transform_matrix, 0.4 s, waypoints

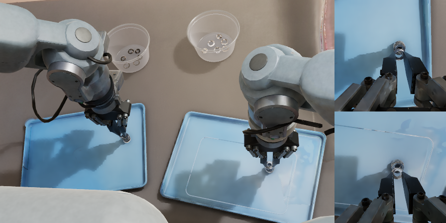R 350 -213 40, 0 1 -100, 0 -100 -1, 12. L 414 97 40, 1 1 -100, 0 -100 -1, 11. Camera -3 -199 860, 49 21 -85, 11 -98 -18
right matrix: 1.000 0.003 -0.002 0.350 0.003 -1.000 0.008 -0.213 -0.002 -0.008 -1.000 0.040; gripper: 0.012
left matrix: 1.000 -0.004 0.007 0.414 -0.004 -1.000 0.009 0.097 0.007 -0.009 -1.000 0.040; gripper: 0.011

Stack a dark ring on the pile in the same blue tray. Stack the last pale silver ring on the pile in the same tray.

right matrix: 1.000 0.000 -0.002 0.353 0.000 -1.000 0.006 -0.214 -0.002 -0.006 -1.000 0.032; gripper: 0.008
left matrix: 1.000 0.001 0.003 0.415 0.001 -1.000 0.002 0.096 0.003 -0.002 -1.000 0.032; gripper: 0.007
